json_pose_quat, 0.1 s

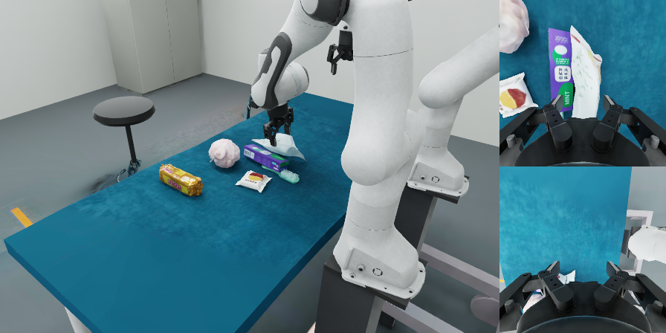R 320 -250 305, -2 -1 -100, -100 0 2, 85. L 442 -30 107, -3 -20 -98, -8 -98 20, 72. Camera -198 980 712, 52 -68 -52, -79 -61 0
{"right": {"position": [0.320, -0.250, 0.305], "rotation": [0.010, 0.706, -0.708, -0.001], "gripper": 0.085}, "left": {"position": [0.442, -0.030, 0.107], "rotation": [0.100, 0.994, -0.040, -0.010], "gripper": 0.072}}

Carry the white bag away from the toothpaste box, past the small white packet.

{"left": {"position": [0.445, -0.035, 0.091], "rotation": [0.102, 0.994, -0.036, -0.010]}}
